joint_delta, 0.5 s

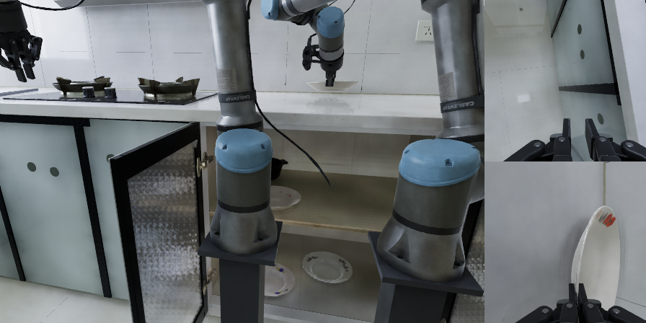R joints -49 -107 -78 -224 -54 124, 629 -15 794, 79 -8 -61, 60 -6 80, 4. L joints 14 -96 -84 -85 72 20, 77 774 834, 30 18 -94, 95 -15 27, 20. Camera -577 49 863, 93 21 -31, 23 -97 0

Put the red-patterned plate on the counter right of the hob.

R500497481521500500524 L500500500500500500499
